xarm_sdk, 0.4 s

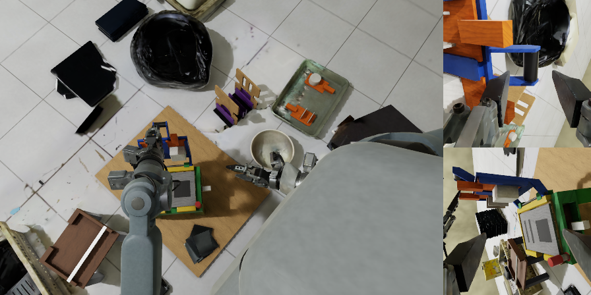R 243 -136 303, 83 38 -40, -37 -17 -91, 78. L 482 -68 368, 57 -54 -62, 45 -43 79, 42. Camera 123 51 1200, 21 -23 -95, -75 -67 0
right.set_servo_cartesian([242.6, -135.8, 303.4, -113.9, 0.0, -65.4])
right.set_gripper_position(652)
left.set_servo_cartesian([482.1, -67.8, 367.5, 128.2, 0.1, 46.3])
left.set_gripper_position(349)

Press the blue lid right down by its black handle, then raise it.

right.set_servo_cartesian([242.6, -136.0, 303.3, -113.9, 0.1, -65.5])
right.set_gripper_position(654)
left.set_servo_cartesian([492.7, -78.7, 355.4, 128.2, 0.1, 46.3])
left.set_gripper_position(353)
